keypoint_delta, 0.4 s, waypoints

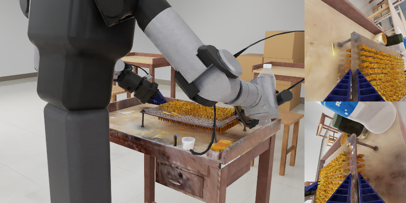R 326 341 1188, 4 41 91, 44 81 -38, 15. L 62 350 1420, 84 52 13, 52 -72 -45, 13. Camera 419, 0 23 97, 100 0 0

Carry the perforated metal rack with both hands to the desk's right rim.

R500502503506511495492487506 L502504500494507504507489493
